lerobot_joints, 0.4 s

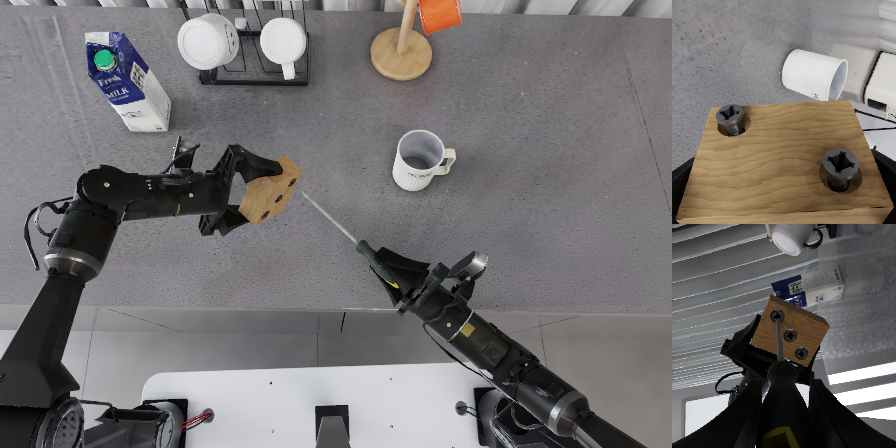R joints 36 62 -12 -17 -44 117, 220 -82 162, 68 73 0, -17 15 -97, 27. L joints -5 88 -68 -59 62 -14, 335 101 171, 26 -79 -56, 41 -43 80, 88. Camera 66 1 789, 33 -2 -94, -3 -100 1
{"right_j1.pos": 36.4, "right_j2.pos": 61.5, "right_j3.pos": -12.1, "right_j4.pos": -16.7, "right_j5.pos": -44.1, "right_j6.pos": 116.6, "right_grip.pos": 27, "left_j1.pos": -5.2, "left_j2.pos": 88.2, "left_j3.pos": -67.9, "left_j4.pos": -59.3, "left_j5.pos": 62.1, "left_j6.pos": -14.4, "left_grip.pos": 88}

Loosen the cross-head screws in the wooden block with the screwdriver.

{"right_j1.pos": 36.4, "right_j2.pos": 61.5, "right_j3.pos": -12.1, "right_j4.pos": -16.7, "right_j5.pos": -44.1, "right_j6.pos": 116.6, "right_grip.pos": 0, "left_j1.pos": -5.8, "left_j2.pos": 88.0, "left_j3.pos": -67.3, "left_j4.pos": -59.3, "left_j5.pos": 62.1, "left_j6.pos": -14.0, "left_grip.pos": 47}
